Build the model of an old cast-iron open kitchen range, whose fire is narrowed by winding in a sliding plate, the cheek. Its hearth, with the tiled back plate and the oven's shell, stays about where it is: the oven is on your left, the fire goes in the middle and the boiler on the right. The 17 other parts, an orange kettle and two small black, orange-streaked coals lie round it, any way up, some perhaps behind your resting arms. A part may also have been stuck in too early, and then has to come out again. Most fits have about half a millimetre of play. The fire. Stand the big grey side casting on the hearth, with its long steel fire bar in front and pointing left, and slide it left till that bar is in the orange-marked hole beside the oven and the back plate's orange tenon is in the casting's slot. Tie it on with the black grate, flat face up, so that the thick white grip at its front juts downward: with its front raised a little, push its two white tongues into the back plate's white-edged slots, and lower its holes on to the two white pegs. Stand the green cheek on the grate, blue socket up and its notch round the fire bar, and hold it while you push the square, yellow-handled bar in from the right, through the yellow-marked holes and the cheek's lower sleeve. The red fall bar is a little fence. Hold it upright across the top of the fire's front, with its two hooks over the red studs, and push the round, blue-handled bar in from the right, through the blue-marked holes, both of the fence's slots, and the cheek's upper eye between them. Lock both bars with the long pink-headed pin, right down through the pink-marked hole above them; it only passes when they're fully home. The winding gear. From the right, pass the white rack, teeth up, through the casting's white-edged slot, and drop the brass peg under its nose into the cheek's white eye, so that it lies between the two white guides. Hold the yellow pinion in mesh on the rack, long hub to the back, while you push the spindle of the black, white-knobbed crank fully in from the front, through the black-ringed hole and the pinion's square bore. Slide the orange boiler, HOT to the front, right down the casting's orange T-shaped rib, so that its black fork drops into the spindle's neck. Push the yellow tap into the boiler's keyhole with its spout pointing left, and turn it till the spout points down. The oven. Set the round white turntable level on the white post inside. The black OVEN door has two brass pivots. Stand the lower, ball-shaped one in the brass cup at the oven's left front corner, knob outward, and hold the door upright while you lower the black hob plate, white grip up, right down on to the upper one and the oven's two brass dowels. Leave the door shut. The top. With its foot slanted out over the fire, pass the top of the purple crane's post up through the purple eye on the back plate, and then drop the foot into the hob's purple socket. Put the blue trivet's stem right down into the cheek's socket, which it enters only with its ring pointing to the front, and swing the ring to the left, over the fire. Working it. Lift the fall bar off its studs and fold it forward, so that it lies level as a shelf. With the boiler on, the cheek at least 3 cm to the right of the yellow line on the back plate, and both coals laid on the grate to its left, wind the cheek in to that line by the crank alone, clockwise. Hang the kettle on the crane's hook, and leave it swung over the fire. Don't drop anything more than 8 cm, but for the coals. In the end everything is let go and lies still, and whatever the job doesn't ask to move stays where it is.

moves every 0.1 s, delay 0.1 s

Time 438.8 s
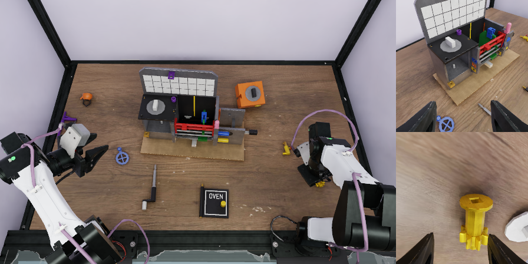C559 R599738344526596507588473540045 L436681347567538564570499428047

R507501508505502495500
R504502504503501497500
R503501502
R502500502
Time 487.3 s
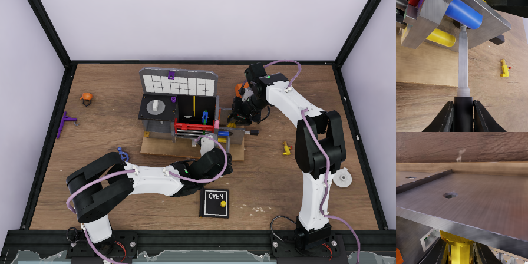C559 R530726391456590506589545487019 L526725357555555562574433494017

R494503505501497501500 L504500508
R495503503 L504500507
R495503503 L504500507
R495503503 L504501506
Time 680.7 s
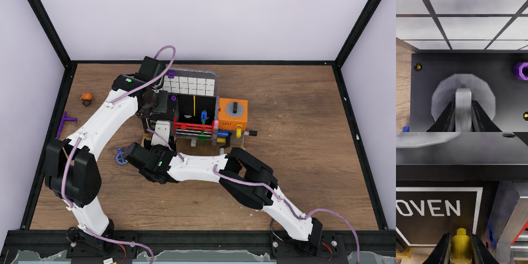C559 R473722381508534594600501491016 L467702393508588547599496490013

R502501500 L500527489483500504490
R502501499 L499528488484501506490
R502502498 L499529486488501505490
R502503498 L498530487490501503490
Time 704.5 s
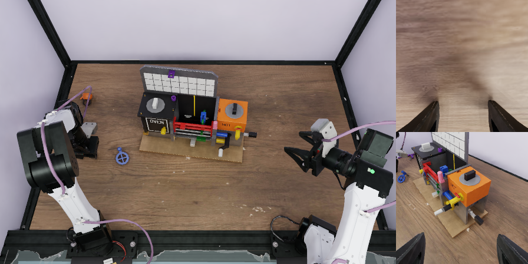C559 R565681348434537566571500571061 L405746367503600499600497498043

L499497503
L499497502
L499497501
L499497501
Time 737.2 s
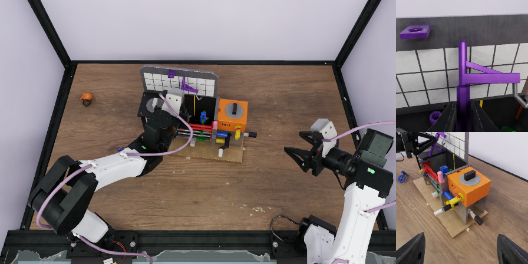C559 R565681348434537566571500571061 L489689392531512594595497469012

L507490500504501498490
L507490500504501498490
L506489500504501498490
L506488500504501498490
L506488500504501498490
L509488501504502497490
L512489501503503497490
L515489502502504497490
L516487503502505497490
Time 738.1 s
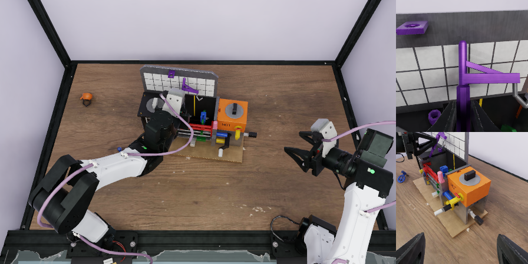C559 R565681348434537566571500571061 L489690392531512594595498469012

L514483504503504496490
L512480506505504496490
L509478507506503496490
L507478509507502496490
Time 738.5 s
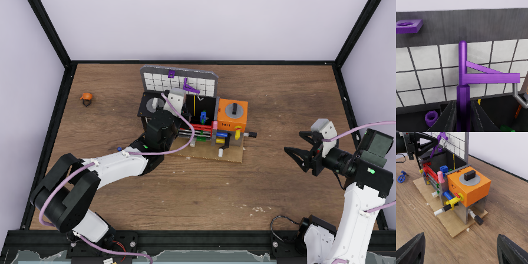C559 R565681348434537566571500571061 L490691393532513594595498468012

L506475510508502495490
L507474510503502496490
L506474510497502497490
L506478510494502498490
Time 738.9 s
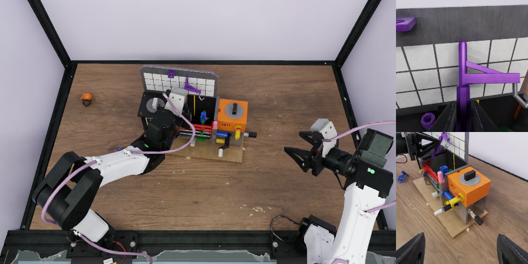C559 R565681348434537566571500571061 L491691393533514593594498467012

L500500500500500500490
L500500500500500500490
hold
L502495502
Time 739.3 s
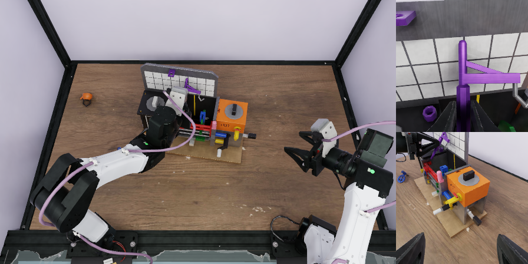C559 R565681348434537566571500571061 L490692393532519593595499468012

L503492502
L503492502
L502493502502501498509
L502494502
L502495502505503498500
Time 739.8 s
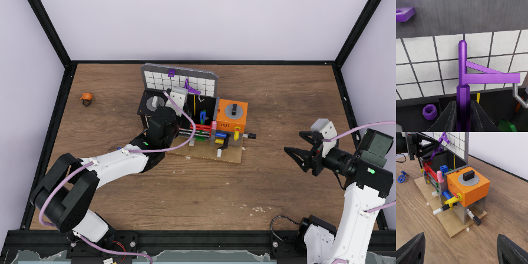C559 R565681348434537566571500571061 L490692393532519593595499468012

L502497502508506498500
L503494503509505498500
L505487505509505497500
L507478506509504496500
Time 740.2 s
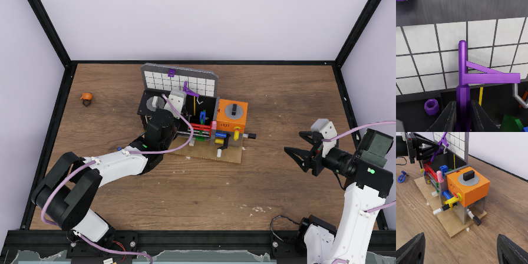C559 R565681348434537566571500571061 L489695393533518592594500466012

L507474506509503495500
L506474507508502495500
L507474508508502495500
L507473509508502495500
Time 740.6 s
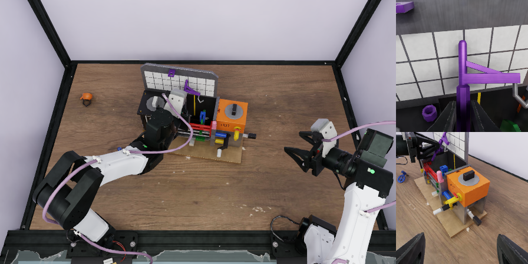C559 R565681348434537566571500571061 L490694394535515592594500465012

L507472510504502496500
L506471510501502496500
L506475510496502498500
L506477511494502499500
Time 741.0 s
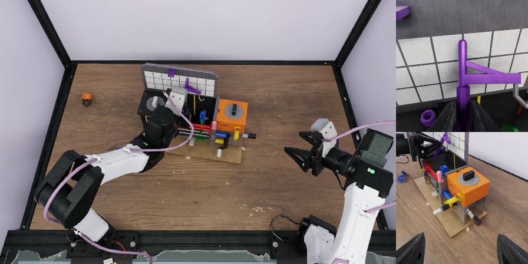C559 R565681348434537566571500571061 L491693395535517592593500464013

L506479511493501499500
L506480510493501499500
L506482510493501499500
L505482509495501497500
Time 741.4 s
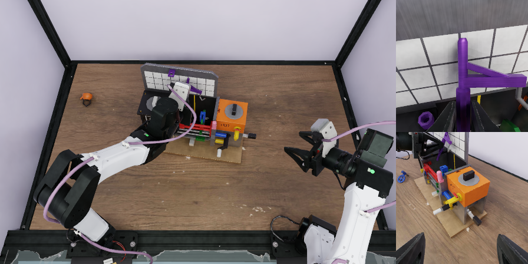C559 R565681348434537566571500571061 L492694397534529589593501464013

L505483510494501498500
L506484512492500498500
L506484513489500499500
L506484513488500500500
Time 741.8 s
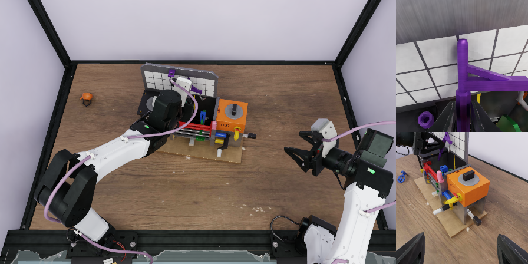C559 R565681348434537566571500571061 L492694398533539586593501463013

L505484511489500499500
L504485509491500499500
L503486508495499497500
L502485508499499496500
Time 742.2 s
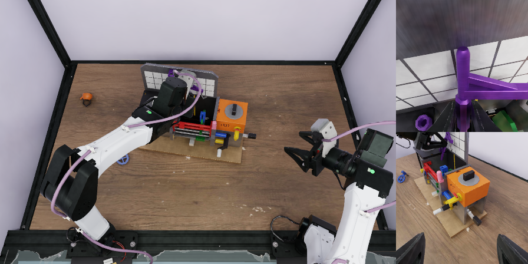C559 R565681348434537566571500571061 L493694399531552579593501463013

L502485508501499495500
L502485508502499495500
L503485508502499495500
L503485508502499495500
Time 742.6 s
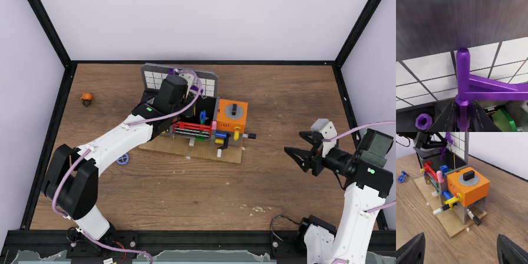C559 R565681348434537566571500571061 L493694399531554578593500463013

L502485508502499495500
L502485508503499495500
L503485508503499495500
L502485508503499495500
L502485508503499495500
L503485508503499495500
L502485508503499495500
L502485508503499495500
L502485508503499495500
L502485508503499495500
L503485508503499495500
L502485508503499496500
L502485508503499496500
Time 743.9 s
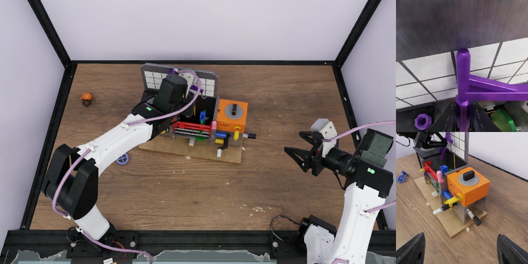C559 R565681348434537566571500571061 L493694399532554578593499462013

L502485508504499496500
L502485507504499496500
L502485507504499496500
L502485507504499496500
L502485507504499496500
L502485508504498497500
L502489506503499497490
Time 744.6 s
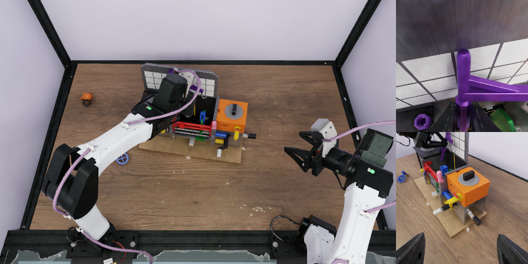C559 R565681348434537566571500571061 L493694399532555577593499462013

L502493504502500498490
L500495501504500495489
L497495499506500492490
L494495497509501488490
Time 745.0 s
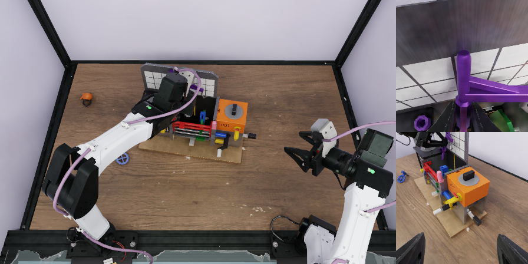C559 R565681348434537566571500571061 L494693399533554577593498462012

L490495495512501485490
L490490492514502483490
L494482490516504481490
L497477491517504480490
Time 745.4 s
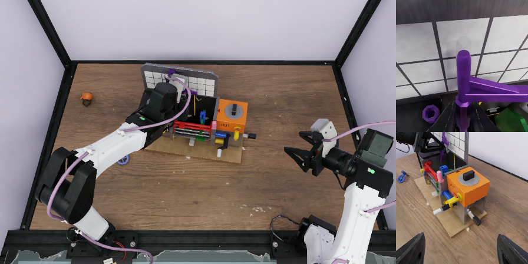C559 R565681348434537566571500571061 L489697398536546581593491464012

L497475493517504481490
L499477494515504484490
L499478494514504486490
L499480492513504487490
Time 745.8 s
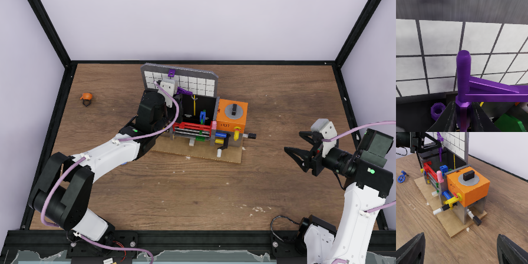C559 R565681348434537566571500571061 L486696398543531585590482461012

L499479493512503489490
L499479494511502490490
L501480495509502493490
L501485494506502495490
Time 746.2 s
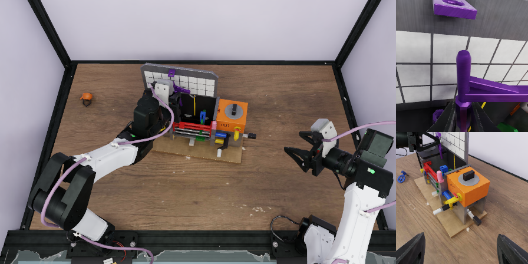C559 R565681348434537566571500571061 L485692398545520587588477459012

L501491493504502497490
L501495493502502498490
L500496493502502499490
L500496493
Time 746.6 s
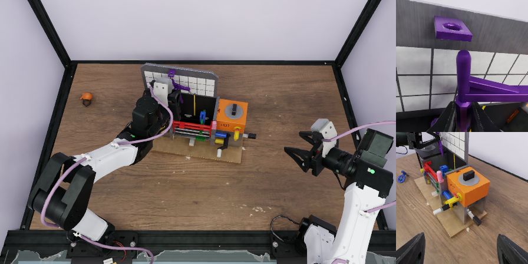C559 R565681348434537566571500571061 L486690398546517587588476458012

L500497493
L501497493
L501497492
L501496492
L501497492
L501497492
L501497492
L501497492
L501496492
L501496493
L502496496
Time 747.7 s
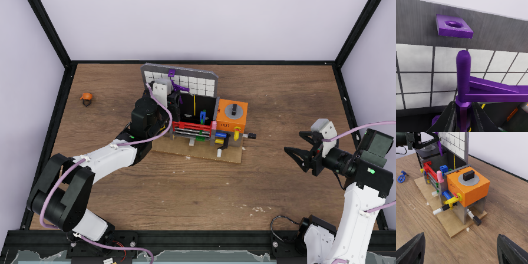C559 R565681348434537566571500571061 L485690397546516587588476458012

L502498497
L502500497
L502500497
L502500497
L502500497
L502500497
L501500497
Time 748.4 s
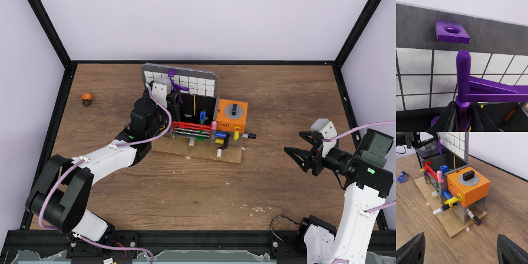C559 R565681348434537566571500571061 L485690397547515587587476457012

L501499498
hold
hold
hold
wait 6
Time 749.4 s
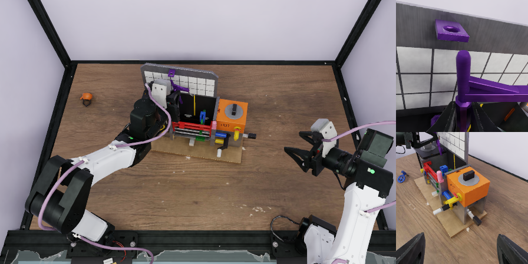C559 R565681348434537566571500571061 L485689396547515587587476457012

hold
L499503501499500500490
L499506501498501501490
L499508502497501502490
L500511503496501502490
L500510506496501502490
L500510509496500502490
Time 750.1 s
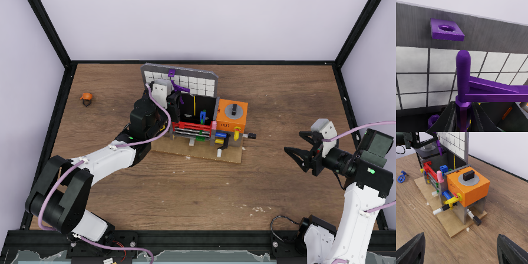C559 R565681348434537566571500571061 L486689396549515586586476456012

L500510512496500502490
L502510515496500503490
L501507515496500504490
L500505514497499504490
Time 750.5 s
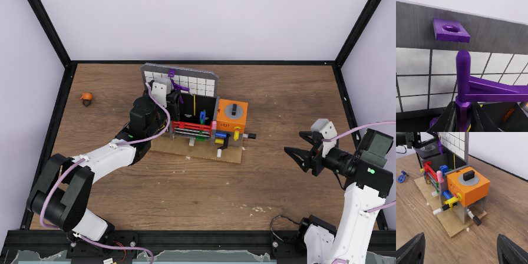C559 R565681348434537566571500571061 L486690398549516586586476455012

L499505511497499504490
L500507509497499504490
L500506509498499504490
L500506509498499503490
